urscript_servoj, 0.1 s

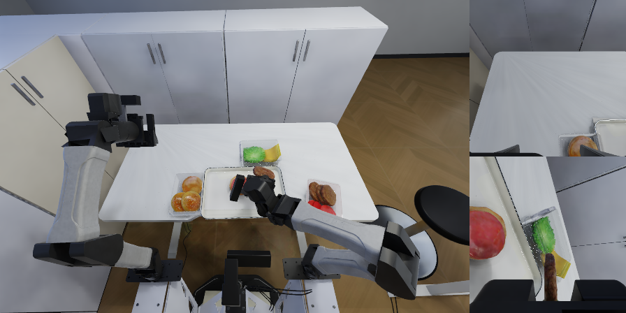R joints 53 67 43 -12 43 -45, 285 -138 151, 90 7 -43, 43 -30 85, 8. L joints 1 83 109 -66 1 1, 342 292 310, 76 -1 -65, -1 -100 0, 74. Camera -112 -25 788, 62 1 -78, -1 -100 -2
servoj([0.9318, 1.1692, 0.7526, -0.2040, 0.7497, -0.7794]) # right
rq_move(227) # right
servoj([0.0109, 1.4556, 1.8960, -1.1519, 0.0155, 0.0189]) # left
rq_move(0) # left

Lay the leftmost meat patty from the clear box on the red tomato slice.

servoj([0.9364, 1.1215, 0.6023, 0.0044, 0.5161, -1.2241]) # right
rq_move(255) # right
